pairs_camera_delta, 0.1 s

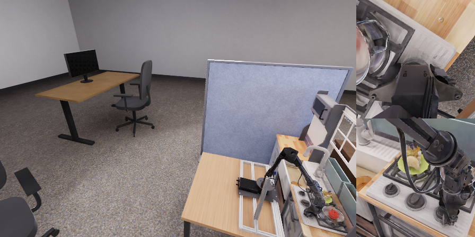R 780 565 1051, 2 90 44, -98 11 -18, 48. Camera 997, 0 -89 -46

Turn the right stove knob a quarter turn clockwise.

position x=+2 y=-3 z=+1 rotation rx=+0.3 ry=+0.3 rz=+0.1 grip=+3
